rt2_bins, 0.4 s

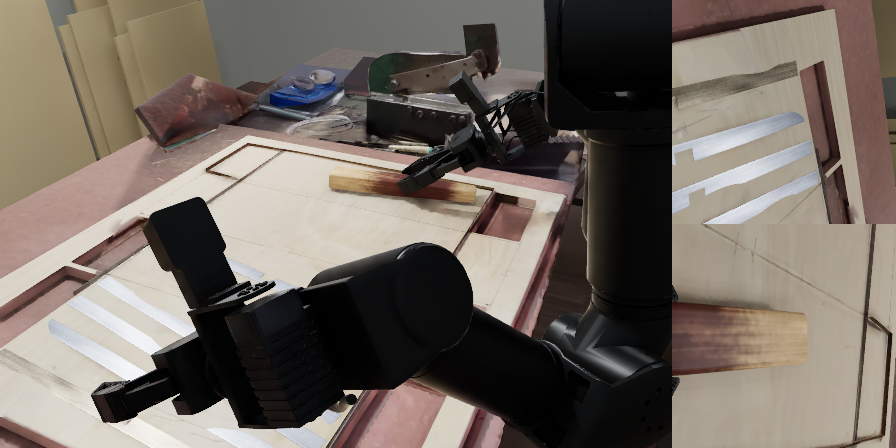R 353 -281 46, 80 13 -58, 16 -99 0, 45. L 377 438 143, 75 -31 -58, -38 -93 0, 103. Camera 8 830 589, 35 -80 -48, -91 -41 0

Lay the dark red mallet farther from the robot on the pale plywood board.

0 140 125 149 128 128 128 255 128 128 128 128 128 128 0
